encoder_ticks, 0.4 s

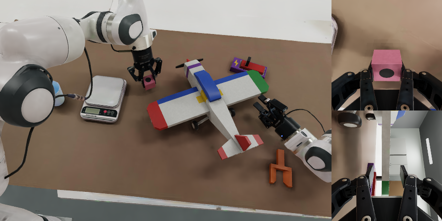R joints 3 11 -16 -158 128 93 101, 508 -313 84, 76 65 0, 0 0 100, 50. L joints -10 34 -19 -86 -6 108 -50, 579 116 44, -31 -18 -93, 49 -87 1, 45. Camera -4 8 856, 49 3 -87, 9 -100 2
2081,2173,1862,255,3504,3110,3201,50,1931,2435,1835,1066,1978,3281,1478,45

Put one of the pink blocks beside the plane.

2082,2173,1862,255,3504,3110,3201,50,1926,2441,1835,1070,1989,3285,1464,4
